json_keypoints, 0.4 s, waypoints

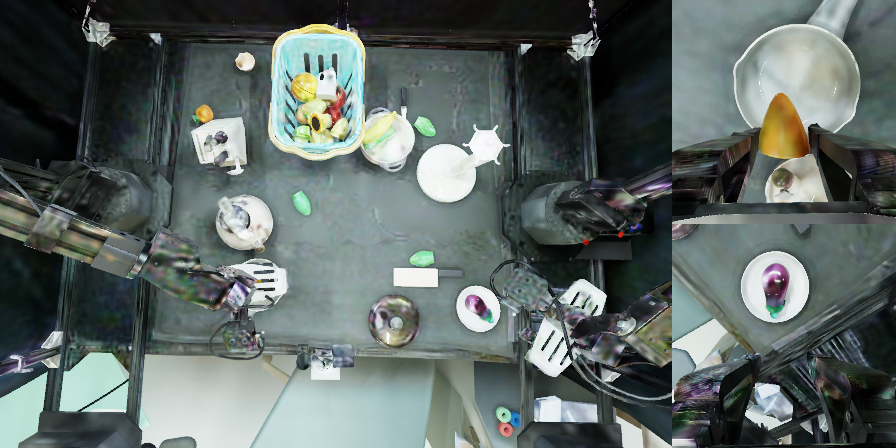R -211 -358 145, -10 -4 -99, 78 -62 -5, 38. L -147 160 80, -1 -1 -100, -9 100 -1, 35. Camera -101 7 717, 10 -1 -99, 3 -100 1
{"right": {"points": [-199.2, -353.0, 264.5, -234.0, -340.4, 146.7, -188.7, -376.2, 143.7]}, "left": {"points": [-145.7, 160.9, 200.2, -149.4, 187.1, 79.9, -144.3, 132.2, 80.5]}}

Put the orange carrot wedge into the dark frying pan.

{"right": {"points": [-199.2, -353.0, 264.5, -234.0, -340.5, 146.7, -188.3, -376.5, 143.8]}, "left": {"points": [-149.2, 169.2, 164.7, -150.0, 181.0, 44.8, -148.2, 161.1, 44.5]}}
